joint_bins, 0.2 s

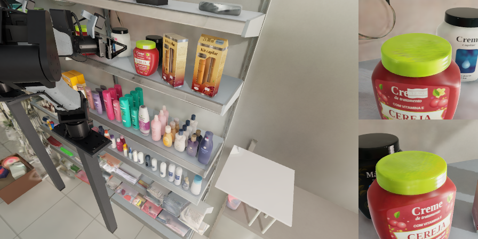R joints 47 48 25 12 64 10, 272 -184 399, 95 -30 -9, -30 -95 1, 98. L joints 15 32 20 5 35 3, 274 227 401, 94 -33 -8, -33 -94 1, 98. Camera -242 -742 600, 71 36 -60, 50 -86 8

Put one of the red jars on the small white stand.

123 137 125 150 127 119 255 123 137 126 143 124 126 255
